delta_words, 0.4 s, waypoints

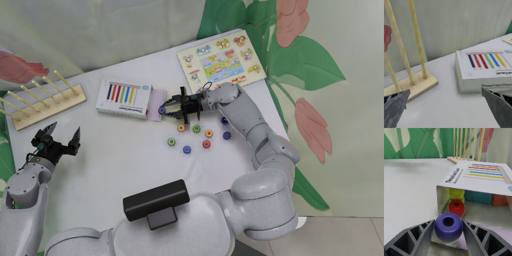R -103 1150 370, -96 27 -10, -10 0 99, 27. L -409 1048 276, 19 46 87, 98 0 -21, 78. Camera 1195, 0 97 25, 100 0 0

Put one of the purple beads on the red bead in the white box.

R left 8 away 15 tipleft 1 close 11
